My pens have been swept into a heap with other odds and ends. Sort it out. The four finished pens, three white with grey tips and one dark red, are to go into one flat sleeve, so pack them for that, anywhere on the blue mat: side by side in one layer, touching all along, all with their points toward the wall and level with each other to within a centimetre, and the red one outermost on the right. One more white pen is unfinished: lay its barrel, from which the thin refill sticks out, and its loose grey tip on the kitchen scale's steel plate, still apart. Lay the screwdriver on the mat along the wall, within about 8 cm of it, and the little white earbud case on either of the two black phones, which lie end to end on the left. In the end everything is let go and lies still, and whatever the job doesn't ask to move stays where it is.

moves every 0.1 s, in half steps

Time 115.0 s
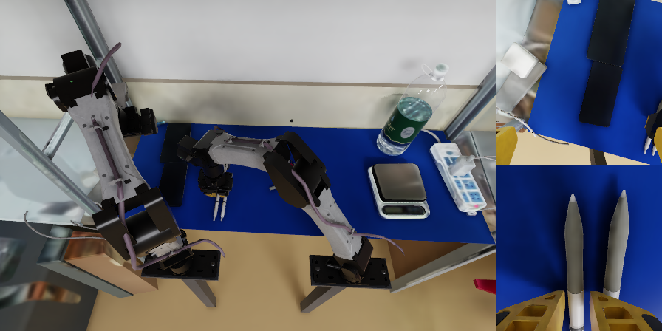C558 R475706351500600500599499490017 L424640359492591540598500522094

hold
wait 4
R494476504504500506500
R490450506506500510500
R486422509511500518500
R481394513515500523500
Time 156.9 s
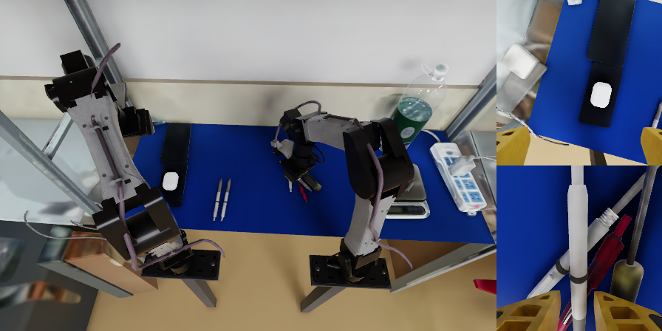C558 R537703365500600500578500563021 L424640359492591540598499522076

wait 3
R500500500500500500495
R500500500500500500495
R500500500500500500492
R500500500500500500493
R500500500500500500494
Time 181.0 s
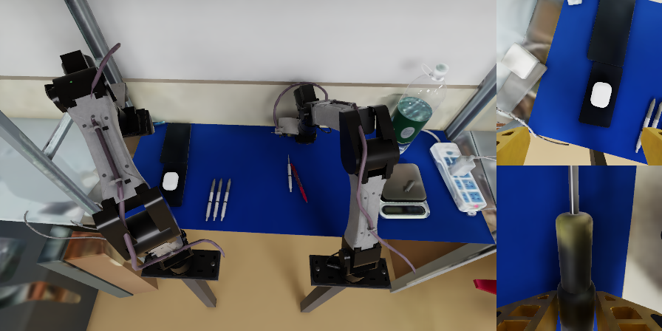C558 R547704409505591541509459591023 L424640359492591540598499522076

R500508506
R498502504
hold
hold
hold
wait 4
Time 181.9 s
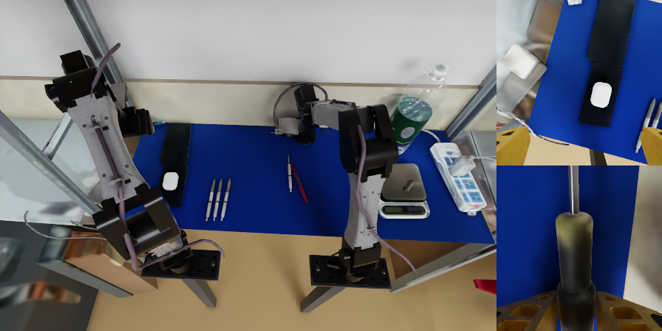C558 R547705409504591541508459591023 L424640359492591540598499522076

R500500500500500500514
R500500500500500500509
hold
hold
hold
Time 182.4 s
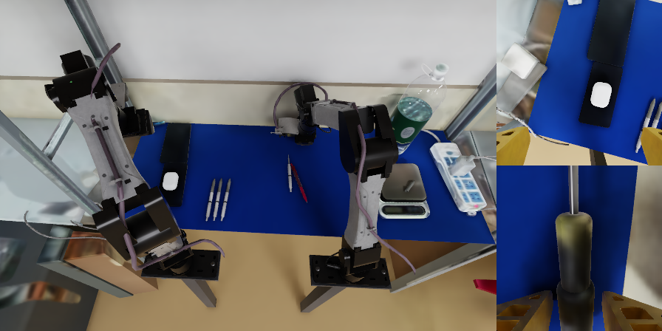C558 R547705410504591541508459591032 L424640359492591540598499522076

hold
hold
R500474504506500502513
R498448510512500503513
R497416514520500505506
R497388516526500505500
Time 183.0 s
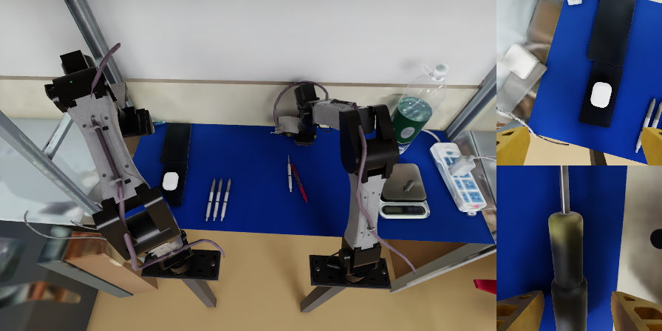C558 R547701411504590543509456590044 L424640359492591540598499522076

R495376488518514505500
R494388458504528504500
R495412440494540504500
R489428440494546504500
R489440438494550506494
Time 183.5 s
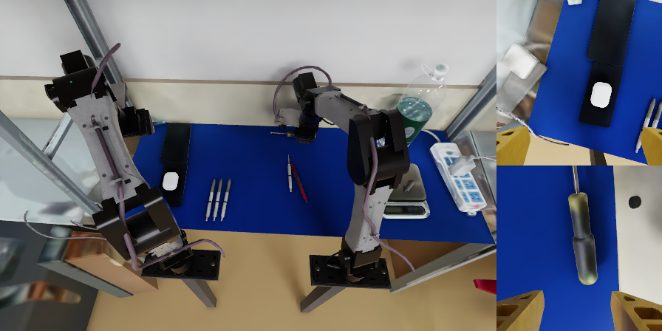C558 R546689400509593535523464590042 L424640359492591540598499522076

R493448438494554508494
R493452438496554510488
R493456438496556510488
R491458438497554512488
R489460438497554514491
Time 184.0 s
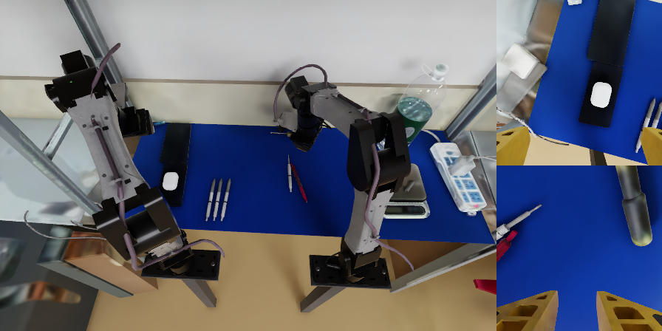C558 R545686386515597518551476583022 L424640359492591540598499522076

R487462437497554516495
R485464431495554518500
R483470427493552518500
R482478421491552520500
R484488415489552521500
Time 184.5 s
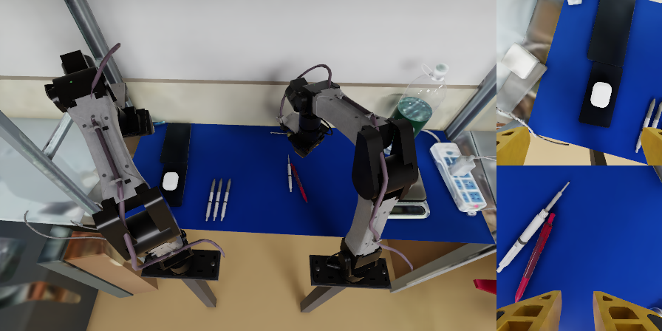C558 R543682374511599508576487564020 L424640359492591540598499522076

R484494413487552521500
R486512421489552521500
R487528429491552518500
R490524446495538512500
R493524468496532508500
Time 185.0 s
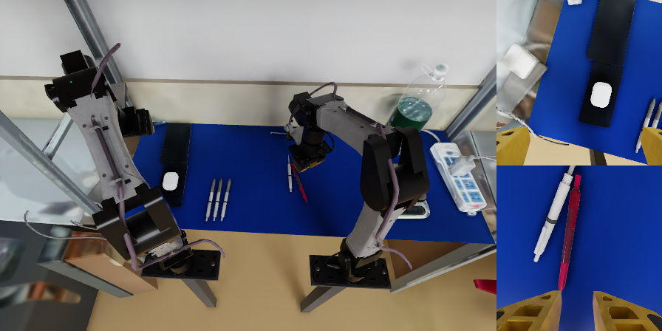C558 R542687363502600499591499541020 L424640359492591540598499522076

R493524482500526504500
R495526484500524502500
R497526482498520500500
R499520482498514500500
R499520482496510500500
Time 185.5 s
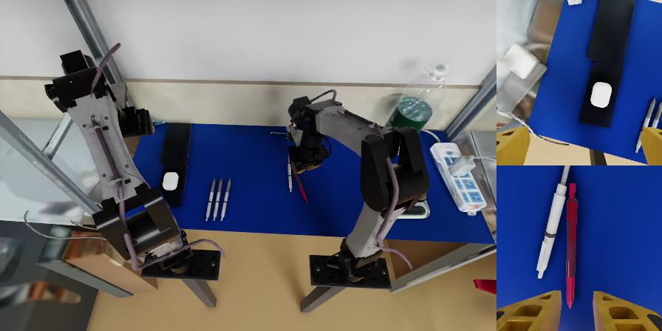C558 R541690364500600502596500530020 L424640359492591540598499522076

R499522482496508498500
R499526482494508498500
R501530482494508498500
R501532480494508498500
R501526480494506498500
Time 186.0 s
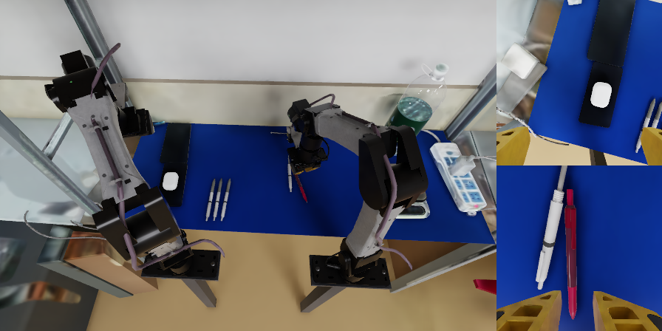C558 R540693365499600503597500526020 L424640359492591540598499522076

R503520480492506498500
R503516480494504498500
R501512480494502498500
R503512480494502498500
R503510480494502498500
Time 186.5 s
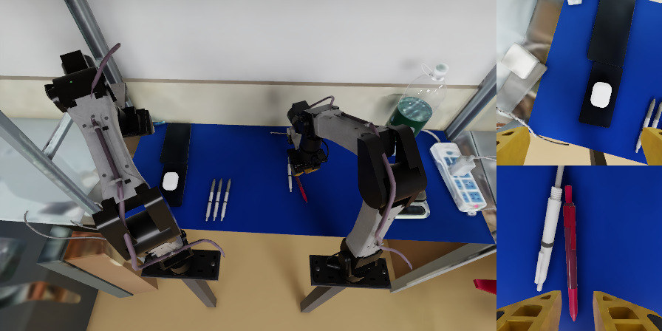C558 R541695364500600501597500524020 L424640359492591540598499522076

R501508484
R500504490
R500502494
R500500496
hold
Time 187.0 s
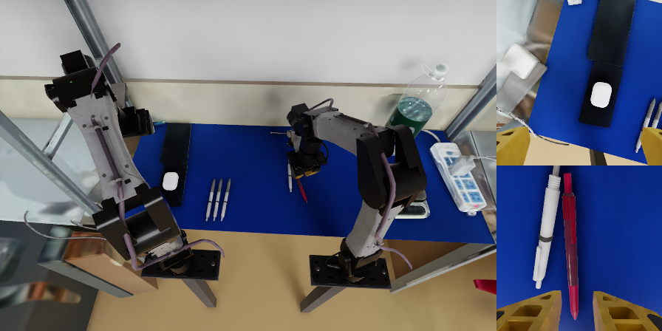C558 R541696362500600500597500524020 L424640359492591540598499522076

hold
R498512492
R495526484
R495522486
R498520492502498500500
R498518500
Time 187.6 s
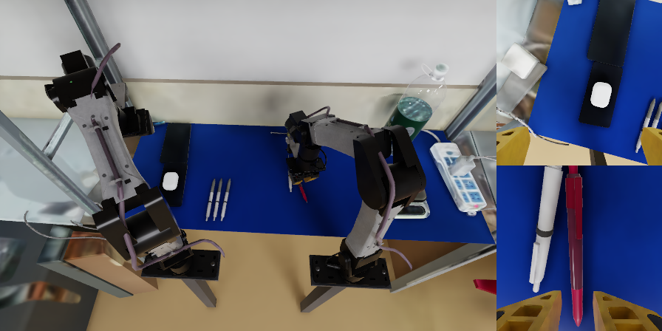C558 R540700359500600498597500525020 L424640359492591540598499522076

R498520498
R498514500
R498514502
R500516504
R500518502
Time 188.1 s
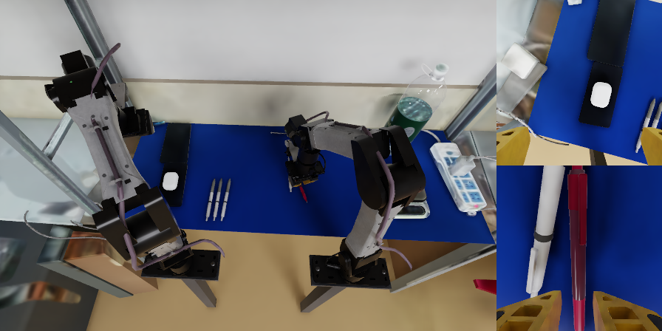C558 R540703359500600500597500525020 L424640359492591540598499522076

R500520502
R500520502
R500518502
R502512502
R500508502
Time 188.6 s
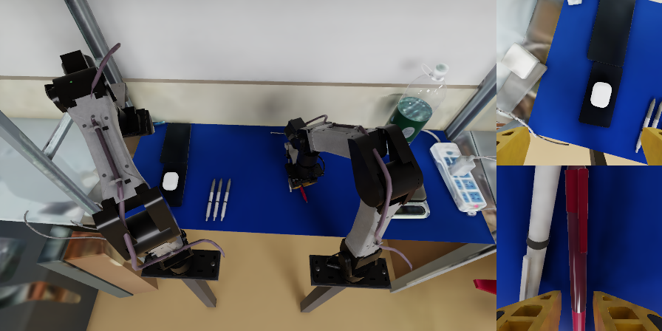C558 R540706359500600499597500525020 L424640359492591540598499522076

R500504504
R500504504
R500504504
R500504504
R500504504
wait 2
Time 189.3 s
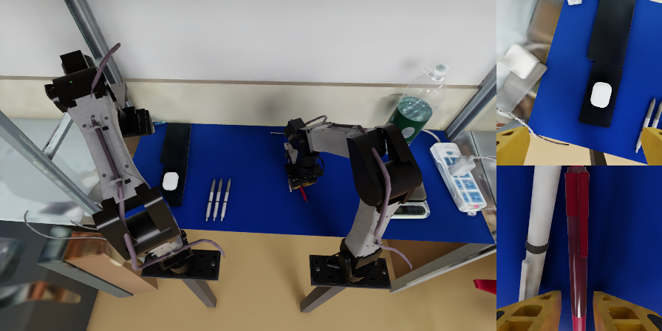C558 R540706359500600499597500525020 L424640359492591540598499522076

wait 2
R500500502500500500495
R500500500500500500495
R500500502500500500493
R500498502500500500494
R500498502500500500495
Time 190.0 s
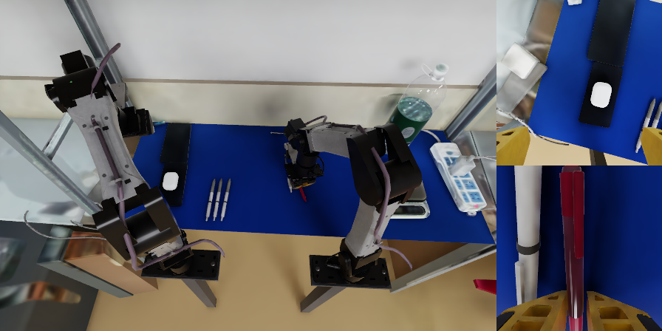C558 R540706359500600499597500525010 L424640359492591540598499522076

R500498502500500500495
R500498502500500500495
R500498502500500500495
R498482508506500502506
R495466514514500505500
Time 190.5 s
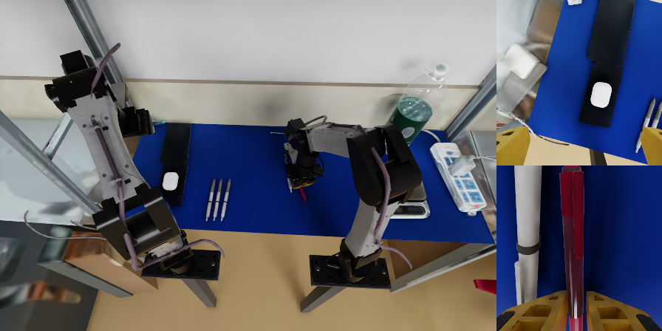C558 R540706359500600499597500525010 L424640359492591540598499522076

R493448518520500509500
R491430524527500511500
R493442518522500509500
R497462512514500505500
R498480506508500504500
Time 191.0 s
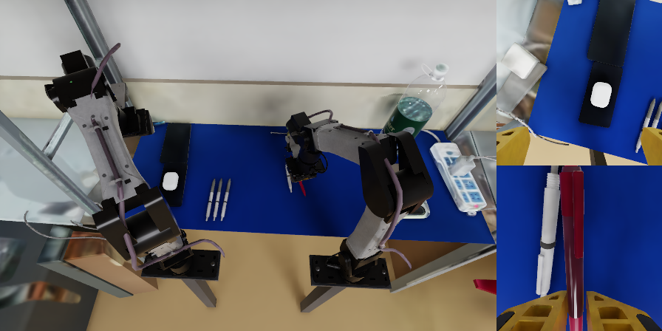C558 R539700361496600508597501525010 L424640359492591540598499522076

R498482506506500502500
R498482506506500502500
R498482506506500502500
R498482506506500504500
R498486504
R500492502
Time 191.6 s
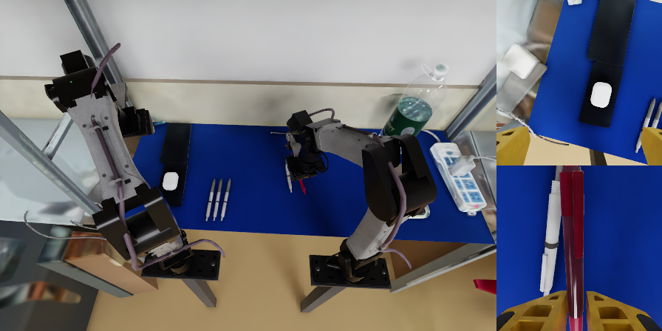C558 R538697362495599511597502525010 L424640359492591540598499522076

hold
hold
hold
R490480496500492500500
R480460495500486498500
R464444498502470500500
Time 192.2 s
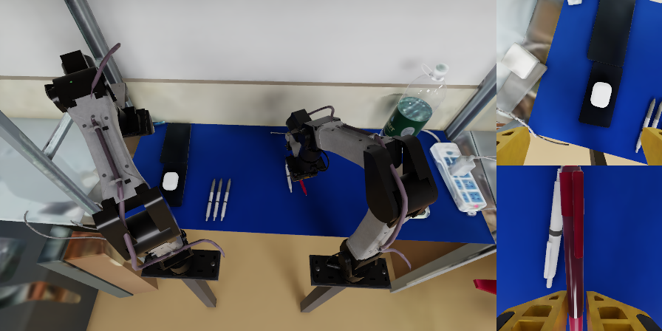C558 R538694360496600508596501528010 L424640359492591540598499522076

R450440502504458502500
R452454500504450502500
R454468496502446502500
R456480492500444500500
R456488492498444500500
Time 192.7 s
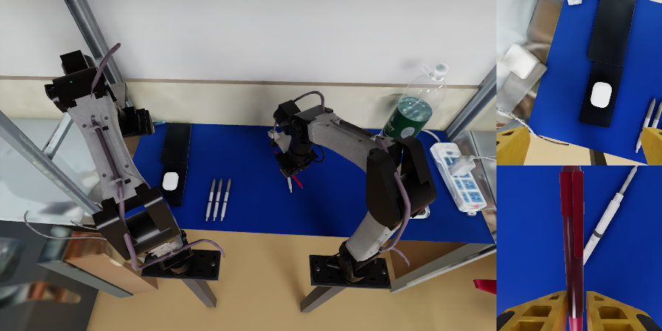C558 R529686359494599509583500556010 L424640359492591540598499522076

R456496492496442500500
R460504492494442498500
R460512490494442496500
R460516490494442496500
R460516490494442496500
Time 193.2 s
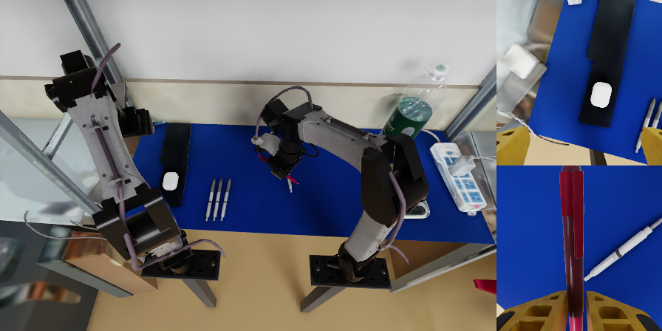C558 R522684358492600506559499581010 L424640359492591540598499522076

R462518490494442496500
R461518488494442496500
R461518488494442496500
R461516488494440496500
R461518488494440496500
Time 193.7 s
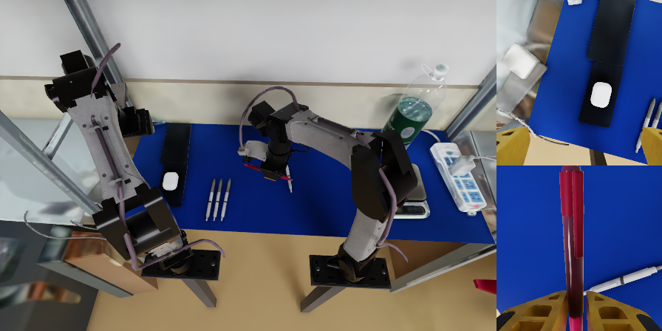C558 R515684356493600504528498596010 L424640359492591540598499522076

R461518488494440496500
R461518488494442496500
R461518488494442496500
R461520488494442496500
R461520488494442494500
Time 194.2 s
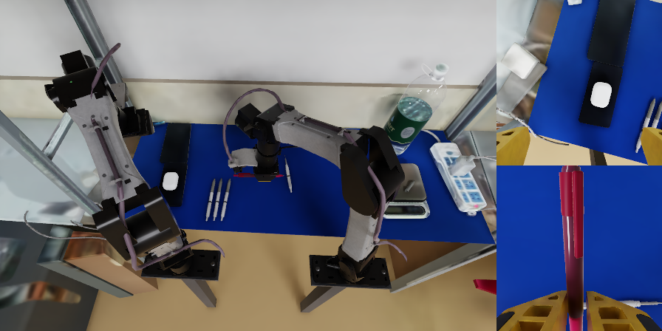C558 R508685355494600502493498600010 L424640359492591540598499522076

R461520486494442494500
R461520488496442496500
R463522488496442494500
R465522488496442494500
R463522488496440494500
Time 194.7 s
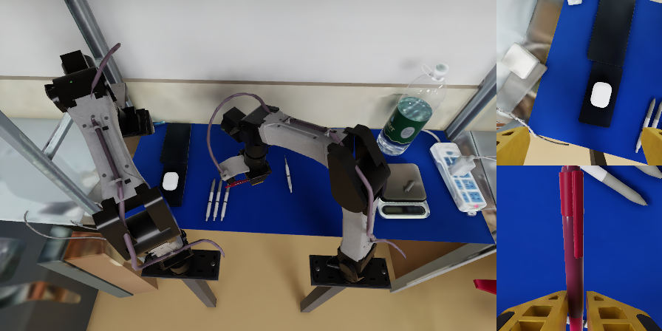C558 R501685352495600500459498591010 L424640359492591540598499522076

R466522490498440494500
R466522490498440494500
R467526489498442492500
R469528489498442492500
R469532489500442492500
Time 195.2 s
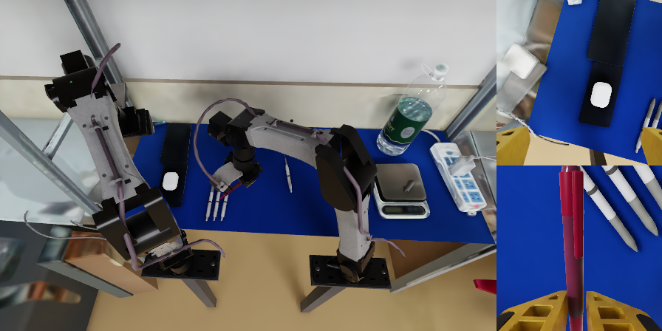C558 R494686351496600500430498571010 L424640359492591540598499522076

R469532489500442492500
R470538491500442492500
R470542493500440492500
R478560493500446492500
R482570495500452494500
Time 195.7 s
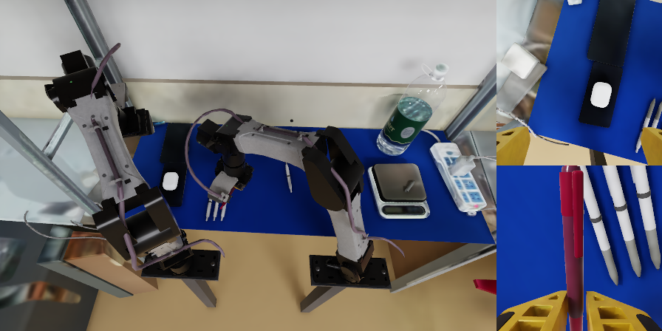C558 R488690350497600501410497544010 L424640359492591540598499522076

R490574494498460492500
R505570488493472488500
R511568485493472486500
R511564485493472488500
R511562487493472488500
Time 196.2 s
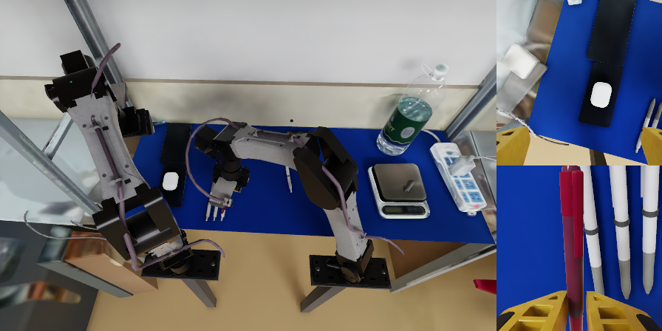C558 R486696350497600502404496527010 L424640359492591540598499522076

R513562485493474488500
R513554485493482488500
R513552485494484490500
R513552487494486490500
R513556485493486488500
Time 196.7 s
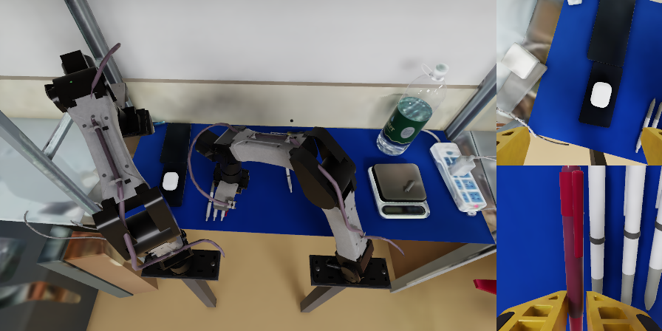C558 R486700350496600502402496518010 L424640359492591540598499522076

R513556485493486488500
R515550485493490488500
R515544485494492490500
R513540485494494490500
R513540485494496490500
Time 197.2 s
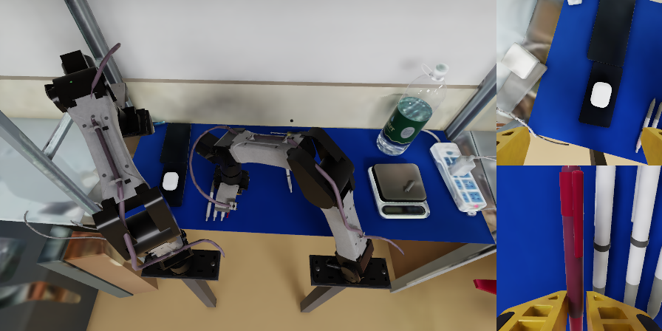C558 R486701350497600502401497514010 L424640359492591540598499522076

R513538485494496490500
R513538485494496490500
R511532487496496492500
R506518494498498494500
R502506498
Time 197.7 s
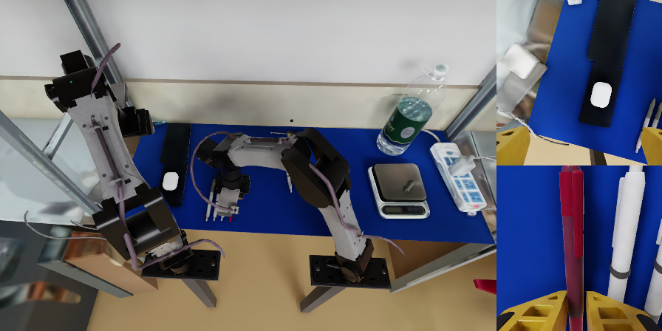C558 R488706348501600499401501513010 L424640359492591540598499522076

hold
hold
hold
R498498502500500500514
R498498502500500502505
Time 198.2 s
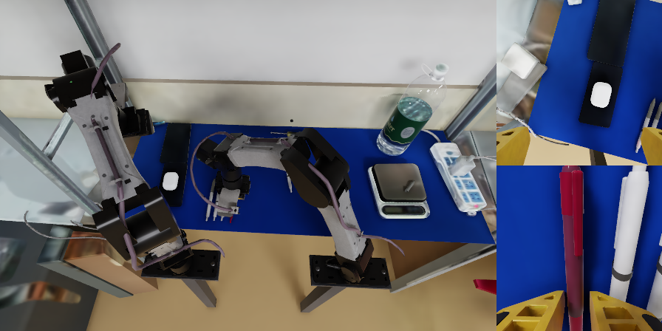C558 R488706348501600499401502513017 L424640359492591540598499522076

R496498502
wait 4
R494476504504500506500
R488454509507500512500
R484428511513500517500
R479402515517500525500
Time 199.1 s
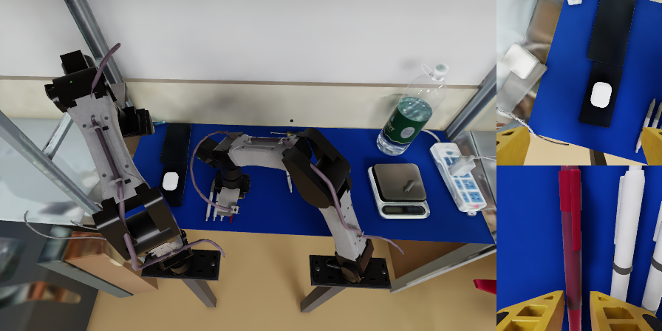C558 R487704349499600501401499512015 L424640359492591540598499522076

R470384509511500518500
R468382497502500506500
R454430492496498498540
R450480490496498494540
R463526488491500488540
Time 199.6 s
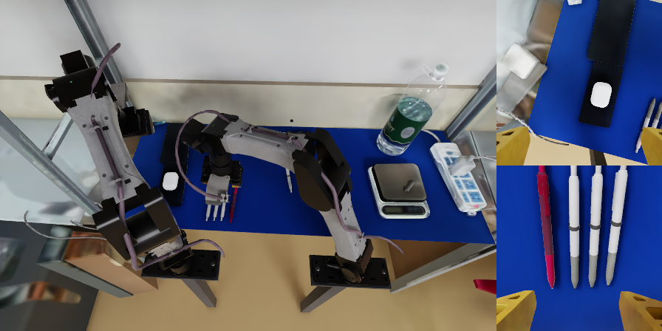C558 R480688349498600502400498509061 L424640359492591540598499522076

R483540489492502490540
R492526498498504498527
R494516502500506502508
R498518498
R504518496
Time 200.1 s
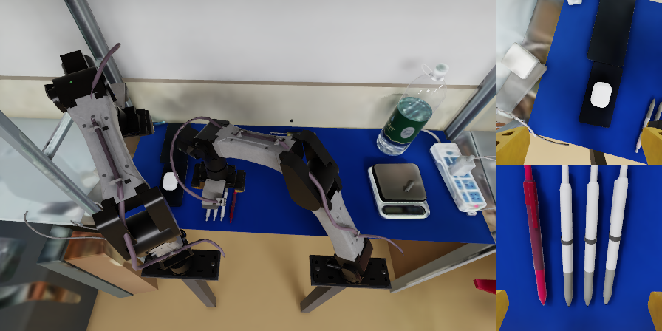C558 R478693348500600500400500508093 L424640359492591540598499522076

R508522494496504496500
R506526494
R506530494
R508532494
R508524494
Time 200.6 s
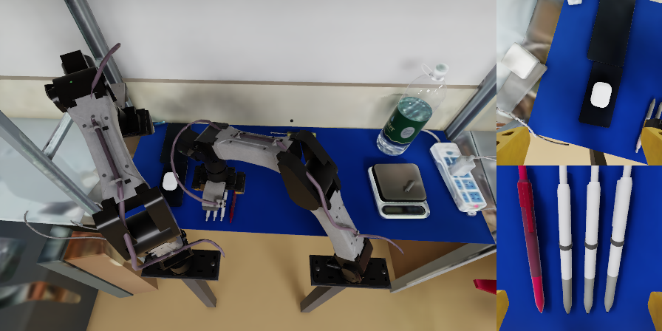C558 R478695348500600500400500508093 L424640359492591540598499522076

R508518494
R508514494
R508514494
R508512494
R506512494
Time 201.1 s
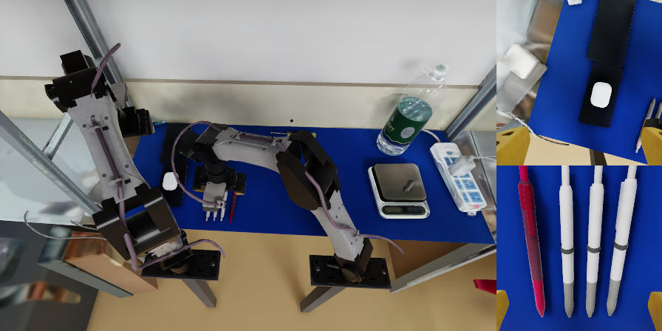C558 R478696348501600500400501508093 L424640359492591540598499522076

R506510496
R502506496
R502504498
hold
hold
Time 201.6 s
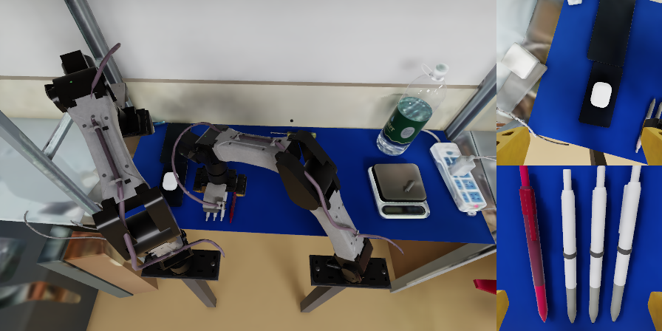C558 R479697347502600499401502510093 L424640359492591540598499522076

hold
R502516498
R502526498
R504530498
R502526498
R500520500
